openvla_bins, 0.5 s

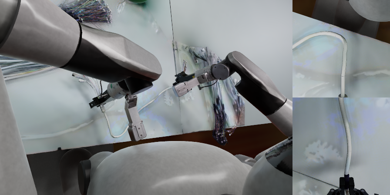R 137 -58 848, -54 17 83, -44 -89 -11, 7. L -159 19 657, -52 30 80, -75 29 -60, 14. Camera 701, 51 -15 -85

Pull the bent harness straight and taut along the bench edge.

135 155 127 118 131 145 0 105 139 112 160 116 65 0
